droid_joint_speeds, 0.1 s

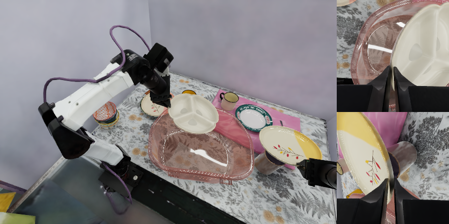R joints -7 58 56 -50 5 69, 269 -319 196, 60 -17 -78, -79 -27 -55, 7. L joints -19 72 86 -71 -1 -42, 254 198 267, 52 -14 -84, 31 -89 34, 3. Camera -123 4 726, 57 29 -77, 46 -89 1

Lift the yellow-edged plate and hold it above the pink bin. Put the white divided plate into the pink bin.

[0.00, 0.05, -0.05, -0.16, -0.04, -0.04, 1.00, -0.18, 0.00, -0.03, 0.04, -0.12, -0.17, 1.00]
